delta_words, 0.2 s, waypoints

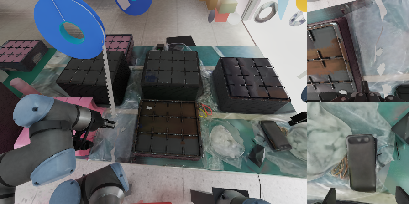R 645 582 234, 0 100 0, -100 0 -7, 87. L -210 524 220, 23 93 27, -95 16 28, 0. Camera 764, -4 84 54, 100 5 0

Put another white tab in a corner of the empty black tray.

R left 1 tipaway 0 open 1 L left 10 down 10 tipaway 1 cw 1 tipright 3 open 7
